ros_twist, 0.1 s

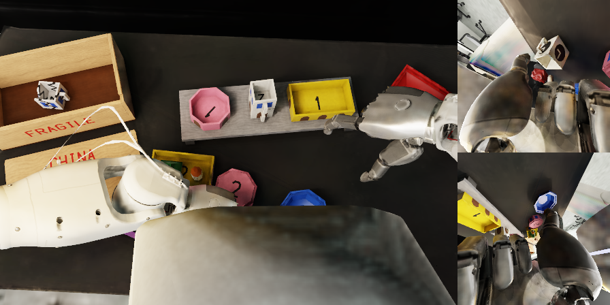R 387 -173 152, -12 18 -98, -82 -57 0, 89, tips -68 -38 201, -69 -144 201, -28 -75 100, -8 -78 93, 10 -86 82. L 196 41 61, -46 -19 -87, 38 -92 -1, 65, tips -55 59 198, -54 136 199, -26 77 97, -6 79 93, 13 86 84. Camera 175 37 783, 30 2 -96, 6 -100 0

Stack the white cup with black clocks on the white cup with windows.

right_twist: {linear: {x: 0.000, y: 0.000, z: 0.000}, angular: {x: 0.00, y: 0.00, z: 0.00}}
right_gripper: {position: 0.092}
right_thumb: {thumb_x: 0.000, thumb_y: 0.000, thumb_z: 0.000}
right_index: {index_x: 0.000, index_y: 0.000, index_z: 0.000}
right_middle: {middle_x: 0.000, middle_y: 0.000, middle_z: 0.000}
right_ring: {ring_x: 0.000, ring_y: 0.000, ring_z: 0.000}
right_little: {little_x: 0.000, little_y: 0.000, little_z: 0.000}
left_twist: {linear: {x: -0.011, y: -0.012, z: -0.034}, angular: {x: -0.07, y: -0.01, z: -0.08}}
left_gripper: {position: 0.068}
left_thumb: {thumb_x: 0.000, thumb_y: 0.000, thumb_z: 0.000}
left_index: {index_x: 0.000, index_y: 0.000, index_z: 0.000}
left_middle: {middle_x: 0.000, middle_y: 0.000, middle_z: 0.000}
left_ring: {ring_x: 0.000, ring_y: 0.000, ring_z: 0.000}
left_little: {little_x: 0.000, little_y: 0.000, little_z: 0.000}
